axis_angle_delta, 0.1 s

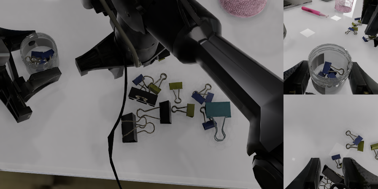R 343 -7 52, 3 5 -100, 46 -89 -3, 29. L 353 126 28, 50 -76 -41, -83 -56 2, 50. Camera 10 1 853, 34 -3 -94, 5 -100 5

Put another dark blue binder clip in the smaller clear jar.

right position: -0.3 -1.1 -1.2; rotation: -0.85 0.53 0.03 3.6; gripper: 3.0
left gripper: 4.4
